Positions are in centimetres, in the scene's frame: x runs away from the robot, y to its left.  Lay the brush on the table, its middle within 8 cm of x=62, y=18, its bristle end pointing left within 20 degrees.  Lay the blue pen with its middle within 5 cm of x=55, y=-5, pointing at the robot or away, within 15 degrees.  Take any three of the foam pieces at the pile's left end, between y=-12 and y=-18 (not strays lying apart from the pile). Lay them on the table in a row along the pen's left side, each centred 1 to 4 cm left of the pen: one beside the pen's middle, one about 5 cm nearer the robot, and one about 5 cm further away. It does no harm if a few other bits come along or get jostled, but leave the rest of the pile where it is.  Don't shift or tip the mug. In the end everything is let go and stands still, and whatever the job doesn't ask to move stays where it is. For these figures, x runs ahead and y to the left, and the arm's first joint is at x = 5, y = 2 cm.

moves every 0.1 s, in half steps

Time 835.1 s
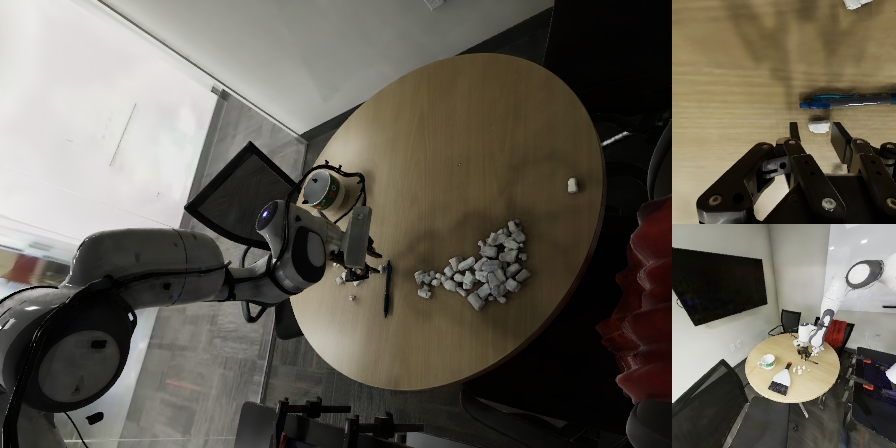C540 R371679344501600502477502403035e369524274

R534434469497544503500
R556454455495566502500
R573470448494582504500
R583480444494594504500
R587484445495600502500
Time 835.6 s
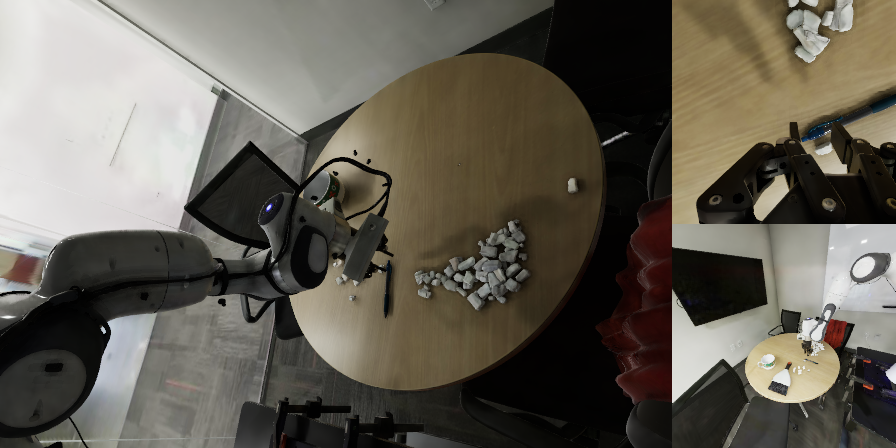C540 R384674339501600501437501422035e370519270

R580486451497594503500
R570486457497588501500
R548486467499568502500
R531486475499552502500
R510486483499534502500
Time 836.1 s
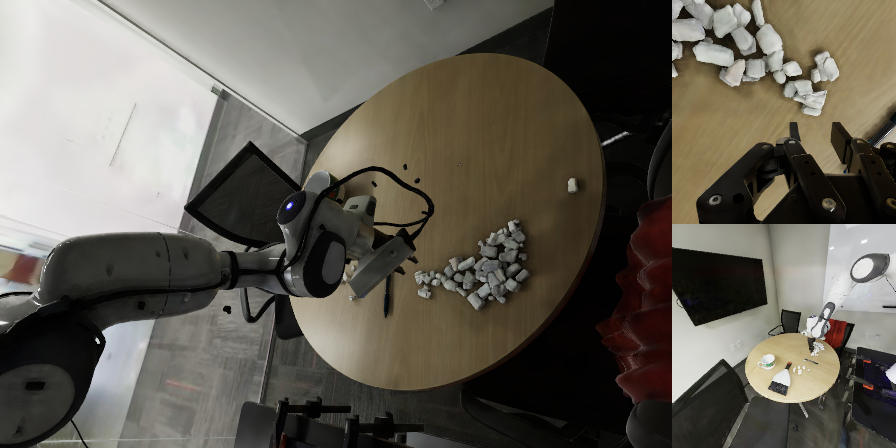C540 R397674334501600500409501458035e372518268

R499486488499520502500
R493486490499512502500
R491486491499508502500
R491486491499506502500
R491488491
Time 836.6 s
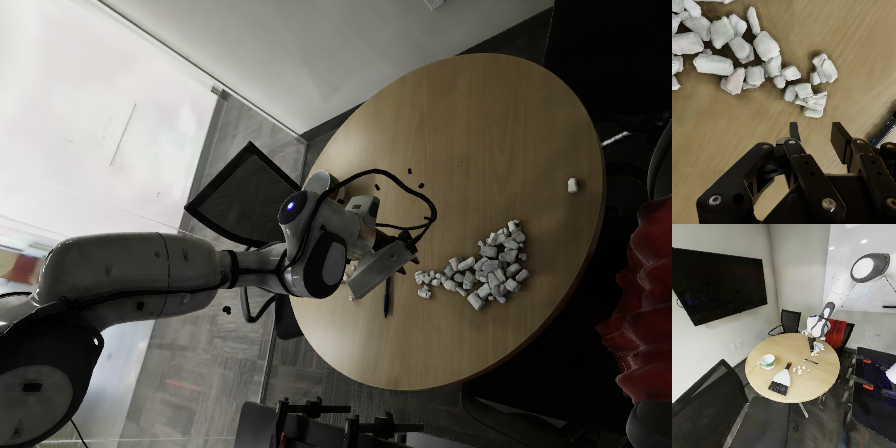C540 R398674333501600500407501463035e372518268

R491488491
R492490494
R493494497
R494498499
R496502500
